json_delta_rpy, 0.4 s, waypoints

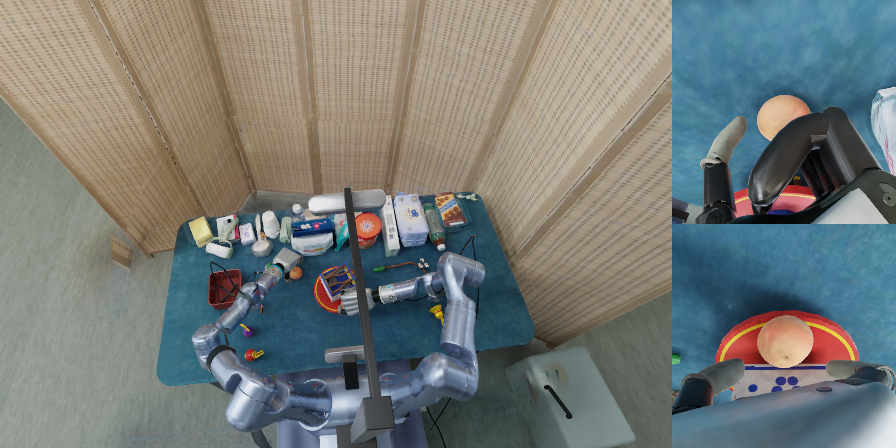R 328 -36 120, 31 13 -94, -37 93 0, 65, tips -11 82 131, -21 140 146, -32 80 99, -43 85 79, -59 88 69. L 507 172 34, -16 -29 -94, 88 -47 0, 73, tips 18 79 134, 31 145 145, 27 81 76, 46 85 70, 60 86 57. Camera -117 35 1324, 54 -3 -84, -8 -100 -2

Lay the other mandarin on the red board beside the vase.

{"right": {"position": {"x": -0.2, "y": -0.1, "z": -0.1}, "rotation": {"roll": 0.0, "pitch": 0.0, "yaw": -0.1}, "grip": 0.69, "thumb": {"thumb_x": 0.0, "thumb_y": 0.1, "thumb_z": -0.1}, "index": {"index_x": 0.0, "index_y": -0.2, "index_z": 0.0}, "little": {"little_x": 0.0, "little_y": 0.0, "little_z": 0.1}}, "left": {"position": {"x": -0.3, "y": -1.0, "z": -9.6}, "rotation": {"roll": -0.3, "pitch": 0.3, "yaw": 0.3}, "grip": 0.68, "little": {"little_x": 0.0, "little_y": 0.0, "little_z": 0.1}}}
